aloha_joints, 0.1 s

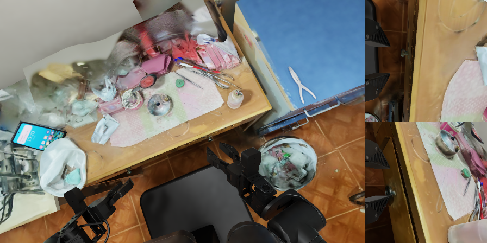R joints 77 -26 -14 -143 -50 11 -1, 207 -245 -6, 71 30 -64, 1 -91 -42, 49. L joints 98 104 30 -151 96 -20 49, 207 129 -6, 34 -32 -88, 1 -94 34, 46. Camera 178 -237 769, 22 9 -97, -36 -92 -16
[1.708, 1.818, 0.524, -2.636, 1.672, -0.349, 0.861, 0.43, 1.340, -0.460, -0.241, -2.496, -0.881, 0.201, -0.015, 0.45]

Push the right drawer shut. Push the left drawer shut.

done
